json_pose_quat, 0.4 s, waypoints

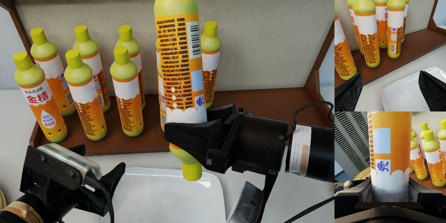R 262 14 269, 42 89 -18, 78 -46 -42, 45. L 285 150 156, 83 -45 -32, -47 -88 0, 77. Camera 22 32 550, 69 0 -72, -1 -100 -1
{"right": {"position": [0.262, 0.014, 0.269], "rotation": [0.453, -0.724, -0.259, -0.452], "gripper": 0.045}, "left": {"position": [0.285, 0.150, 0.156], "rotation": [0.144, 0.787, -0.198, 0.567], "gripper": 0.077}}

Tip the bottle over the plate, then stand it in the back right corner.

{"right": {"position": [0.262, 0.013, 0.267], "rotation": [0.447, -0.726, -0.261, -0.452], "gripper": 0.000}, "left": {"position": [0.285, 0.151, 0.157], "rotation": [0.144, 0.786, -0.199, 0.567], "gripper": 0.078}}
